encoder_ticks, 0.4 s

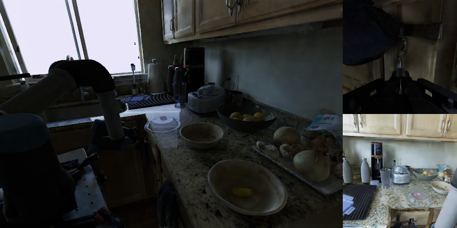R joints -133 -16 99 -209 -142 -43, 473 418 -111, 83 -27 -50, 47 -16 87, 1. Camera 98 -480 424, 53 77 -37, 81 -58 -4
534,1869,3171,-334,437,1558,1

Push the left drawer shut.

511,1879,3154,-348,451,1530,0
